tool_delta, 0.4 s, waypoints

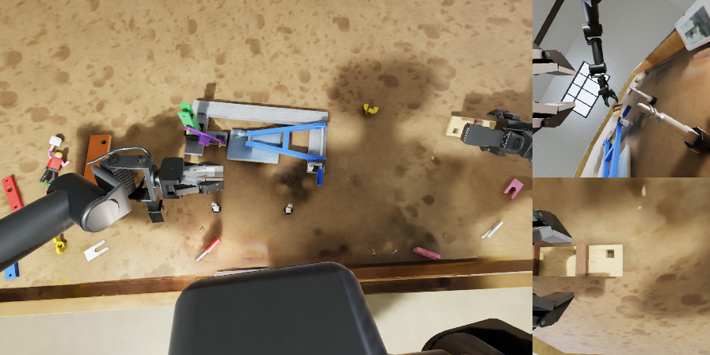R 597 768 384, 13 79 60, 11 -61 79, 66. L -109 673 217, 99 12 5, -10 51 86, 38. Camera 848, 0 95 31, 100 0 0

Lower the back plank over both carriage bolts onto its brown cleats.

R500484509493505501501 L500500500500500500501
